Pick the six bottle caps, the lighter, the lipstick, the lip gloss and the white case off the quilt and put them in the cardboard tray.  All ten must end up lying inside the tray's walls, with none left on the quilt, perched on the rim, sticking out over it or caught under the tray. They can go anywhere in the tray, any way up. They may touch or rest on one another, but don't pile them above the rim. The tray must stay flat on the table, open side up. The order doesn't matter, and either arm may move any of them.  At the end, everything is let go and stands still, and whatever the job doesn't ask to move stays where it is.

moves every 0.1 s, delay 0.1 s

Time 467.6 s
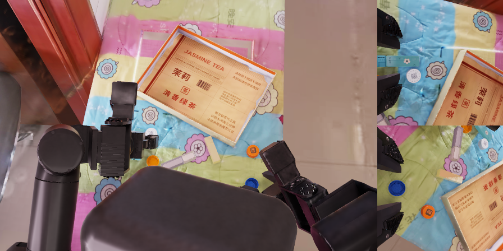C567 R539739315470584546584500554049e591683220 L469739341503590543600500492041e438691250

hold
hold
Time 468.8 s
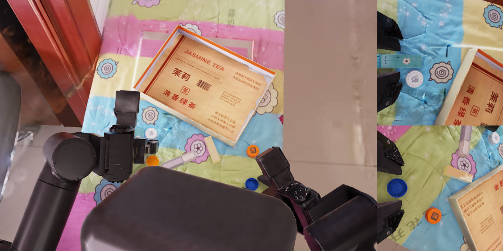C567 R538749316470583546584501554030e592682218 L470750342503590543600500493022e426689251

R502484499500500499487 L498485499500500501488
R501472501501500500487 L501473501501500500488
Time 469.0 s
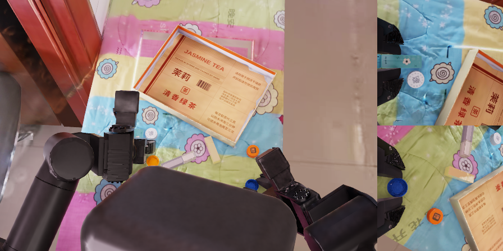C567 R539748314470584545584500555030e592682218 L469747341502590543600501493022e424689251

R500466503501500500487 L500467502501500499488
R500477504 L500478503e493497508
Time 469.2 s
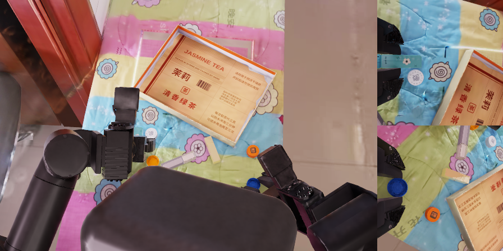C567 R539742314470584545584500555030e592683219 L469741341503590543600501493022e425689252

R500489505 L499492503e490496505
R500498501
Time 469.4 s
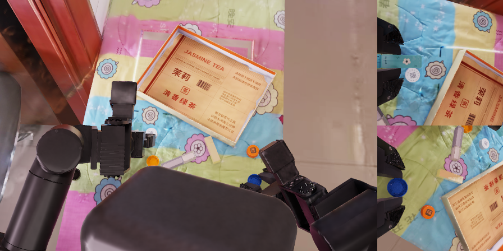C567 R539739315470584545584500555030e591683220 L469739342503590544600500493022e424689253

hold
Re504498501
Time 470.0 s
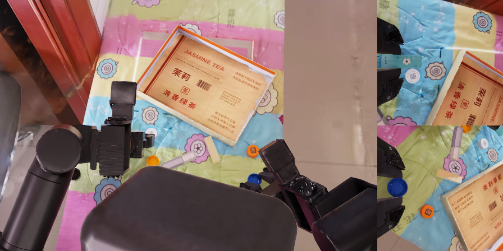C567 R539739315470584546584500555030e592683221 L469739341503590544600500493022e423688253

hold
hold
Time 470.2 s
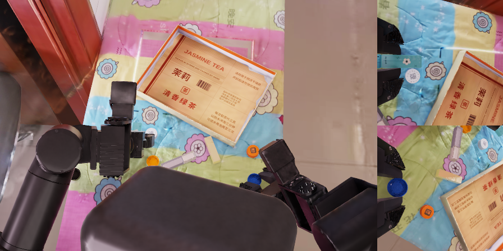C567 R539739315470584546584500555030e592682221 L469739341503590544600500493022e423688253

hold
hold
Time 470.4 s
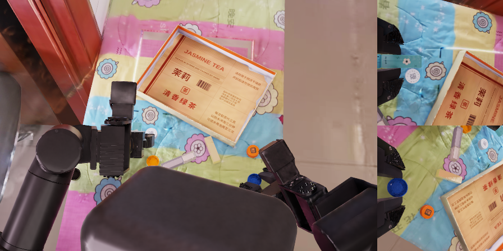C567 R539739315470584546584500555030e592682221 L469739341503590544600500493022e423688253

R498497509 L503494507500503500490
R495494518 L506489513500505500490
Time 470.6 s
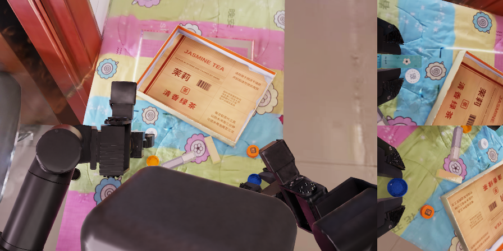C567 R539739316471584545584500555030e592683223 L470738342504590543600500491022e423688255

R487493537 L512488529500513500490
R482495550 L518491539500520500490e482475559
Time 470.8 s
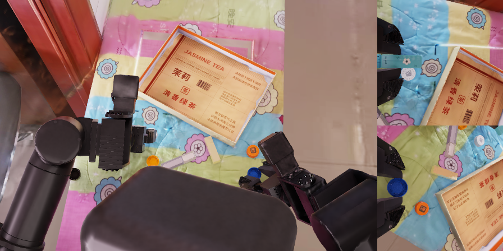C567 R537738322471584546584500554030e590684230 L472737346508590542599499483022e422686262

R480496561 L520491550501527501490e475461572
R480498564500499500490 L519494553501533502490
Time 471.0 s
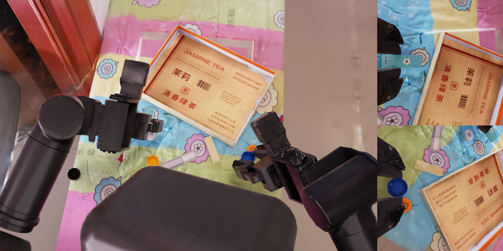C567 R534737335470584546584500554030e586685241 L478735355517590540594497465022e419679275

R479500565e485488564 L518495554502535502490
R479500566e485482562 L519496555502538502490e494432568
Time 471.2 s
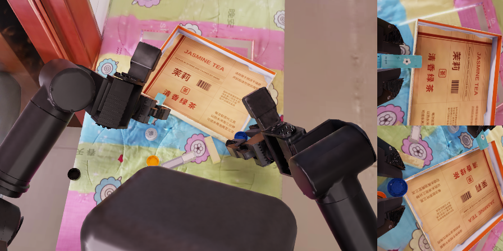C567 R529737347469584545583501555030e583683253 L483735364526590536584497446022e417670287

R482505565500499499490 L518505556502538503490e508436561
R481510562 L514513558502539504490e527442555
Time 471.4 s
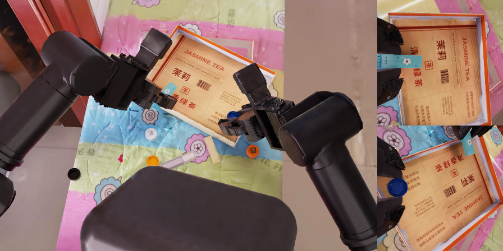C567 R526737361469583546583500555030e580679265 L489735371534589531572496431022e418662296

R486519545 L506525545501533505490e532462539
R491524531 L500532532501526505490e535480525
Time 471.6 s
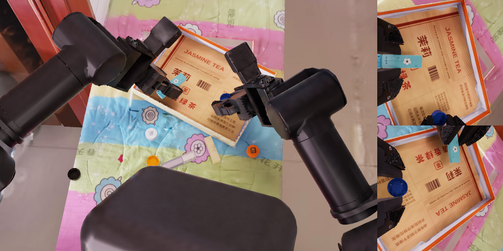C567 R523740372469583546583500556030e576676273 L492738380540588524556497417022e423655303

R496524513 L493529515501514505490
R498518503 L494522503500504503490
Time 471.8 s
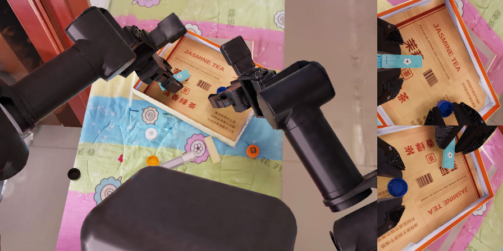C567 R523745375470584545583500556030e573675276 L491745384539590520546500411022e428653306

R498511499500499500514 L499511499500501501514
R498506498500499500512e504497502 L501507498500501500512
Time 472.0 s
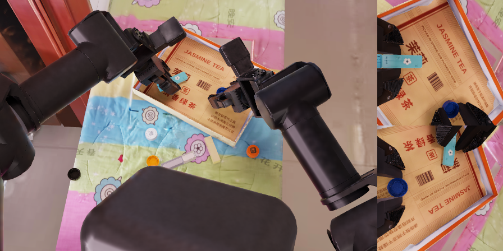C567 R523747376470584546583500556031e573674276 L491747384539590520545500411023e429653307

R498504497500499500510e505497502 L501503499500500500510
L500502499
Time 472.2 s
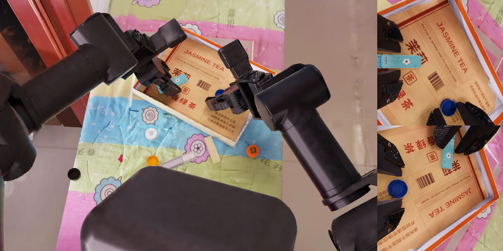C567 R522748375469584545583500556040e574674277 L491747384539590520545501411032e429653306

hold
hold
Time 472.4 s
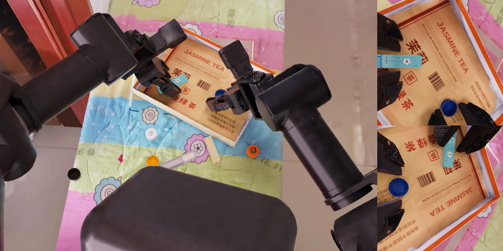C567 R522748375469584545583500556041e574674277 L491748384539590520545501411033e429653306

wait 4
R500488498 L499490499
R500477497 L498479498
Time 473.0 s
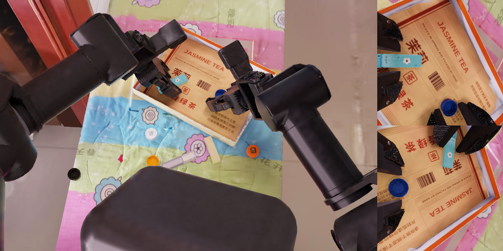C567 R522747374469584545583500557041e575674277 L491747383538590519545500411033e428653306

R499473477 L487472487
R498475457 L475473475501501500500
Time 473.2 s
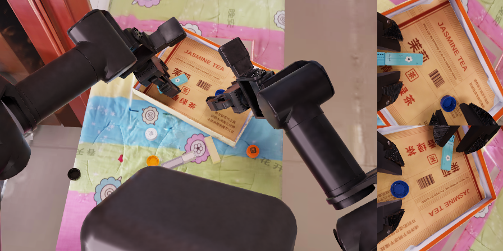C567 R522741372470584546583499556041e576675274 L489741381539590520545500411033e422652305

R495487435 L460485460500502500500
R494491429500500501500 L456493452500503500500
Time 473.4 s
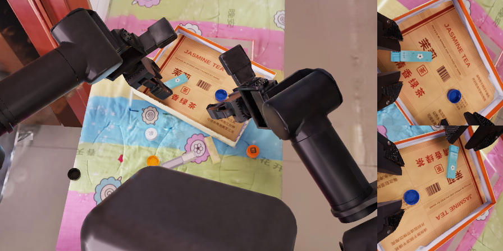C567 R522737360470584546583499556041e579679266 L482737374539590520544501410033e412650301

R495497424 L452500447499503500500
R496499425e511517442 L454501447
